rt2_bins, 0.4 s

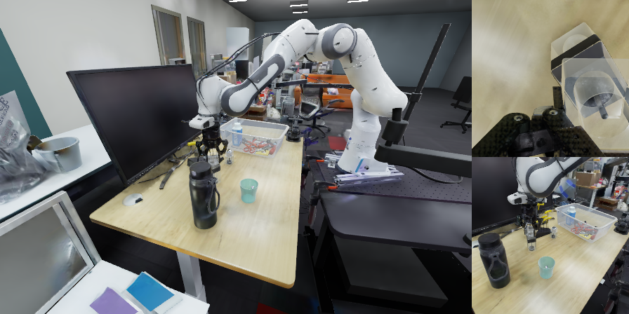R 668 200 123, -1 3 -100, -95 -32 0, 47. Camera 452 903 531, 14 -87 -47, -99 -16 0

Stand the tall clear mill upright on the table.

0 125 128 149 128 129 129 234
